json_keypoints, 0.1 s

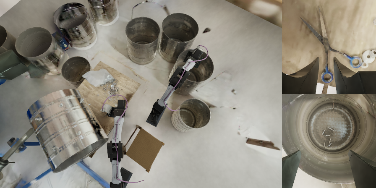R -73 -861 43, -2 -65 -76, -100 3 0, 86. L 313 -116 32, 67 15 -72, 22 -98 0, 25. Camera -9 -16 1324, 14 -27 -95, -88 -48 0
{"right": {"points": [-70.8, -783.9, 134.4, -20.3, -862.8, 42.7, -126.0, -859.8, 42.8]}, "left": {"points": [232.2, -134.1, 118.8, 317.9, -138.1, 32.0, 308.0, -93.9, 31.9]}}

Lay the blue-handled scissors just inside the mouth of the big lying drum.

{"right": {"points": [-70.8, -784.1, 134.6, -19.8, -863.1, 43.0, -126.5, -860.0, 43.1]}, "left": {"points": [232.0, -135.3, 108.8, 318.9, -137.7, 23.0, 308.7, -93.6, 23.4]}}
